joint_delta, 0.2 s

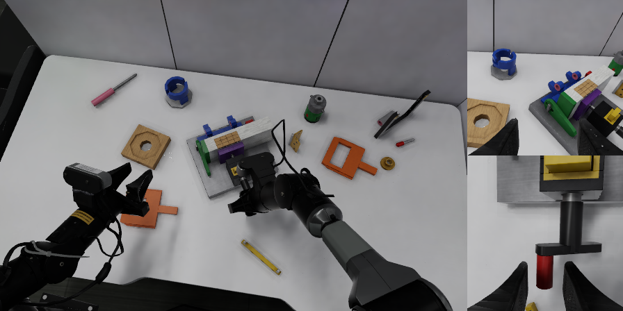R joints 34 110 -68 22 38 -14, 317 -44 85, 10 36 -93, 51 -82 -27, 26. L joints -32 64 -21 -39 -19 19, 301 179 215, 86 -28 -42, -21 -96 21, 44. Camera 101 -46 870, 38 6 -92, 16 -99 0

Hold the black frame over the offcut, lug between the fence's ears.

R474480482499550548520 L500500500500500500499
